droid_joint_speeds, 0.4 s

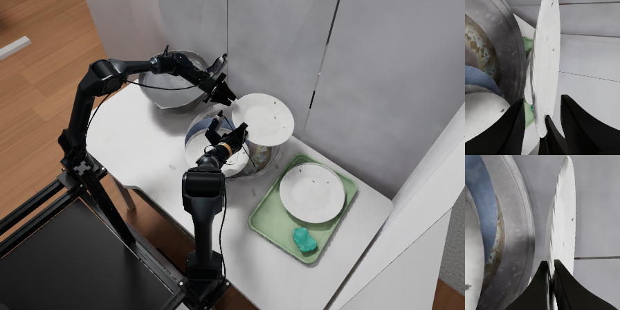R joints 39 105 -50 50 -40 -107, 424 -84 187, 92 15 -37, 39 -20 90, 5. L joints -11 124 -96 -73 53 9, 487 31 219, 29 -85 -45, 19 -41 89, 30. Camera -173 -561 1198, 42 37 -83, 66 -75 0

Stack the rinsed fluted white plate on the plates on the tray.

[-0.14, -0.09, 0.18, 0.25, -0.11, -0.15, 1.00, -0.04, -0.46, 0.23, 0.45, 0.03, -0.18, 0.69]
